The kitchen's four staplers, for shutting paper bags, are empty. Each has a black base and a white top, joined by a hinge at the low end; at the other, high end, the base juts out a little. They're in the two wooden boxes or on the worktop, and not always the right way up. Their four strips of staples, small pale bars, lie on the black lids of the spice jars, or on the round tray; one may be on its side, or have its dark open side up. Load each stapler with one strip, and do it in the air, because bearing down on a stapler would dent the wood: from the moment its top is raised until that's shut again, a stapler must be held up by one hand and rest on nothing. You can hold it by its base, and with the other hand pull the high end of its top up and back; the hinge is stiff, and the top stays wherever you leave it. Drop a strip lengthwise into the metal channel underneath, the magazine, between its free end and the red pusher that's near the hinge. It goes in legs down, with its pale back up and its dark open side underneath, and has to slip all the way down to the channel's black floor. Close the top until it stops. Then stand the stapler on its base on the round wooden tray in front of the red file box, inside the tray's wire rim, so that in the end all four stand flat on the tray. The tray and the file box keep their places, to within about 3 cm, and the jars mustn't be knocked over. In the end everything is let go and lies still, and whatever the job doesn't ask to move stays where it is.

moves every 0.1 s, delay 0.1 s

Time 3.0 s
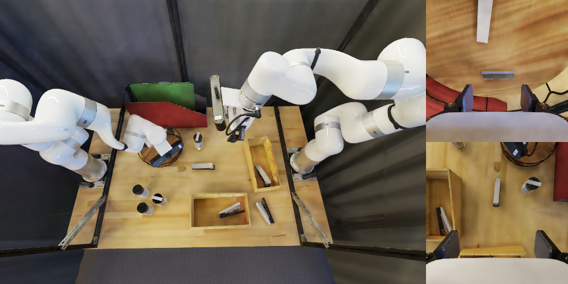C565 R515653332472596496508498400089e639603329 L421733363468587537576500565064e368601322

L497513501
L498504500
hold
hold
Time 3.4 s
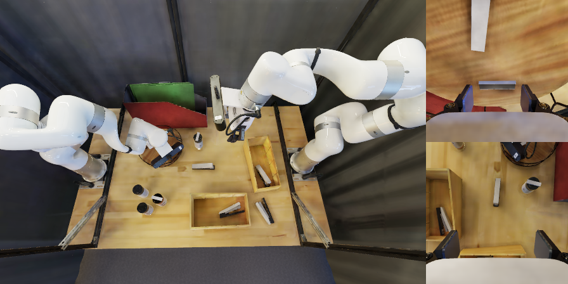C565 R515653332472596496508498400089e639603329 L421737363467587538576500565064e372603320

hold
L500501500
L500502500
hold
L499502500
L500502500
L500502500
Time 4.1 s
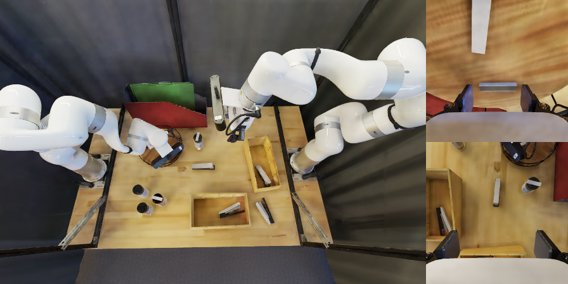C565 R515653332472596496508498400089e639603329 L421738363467587538576500565064e373603320

L499502500
L499502500
L500502500
L500503500
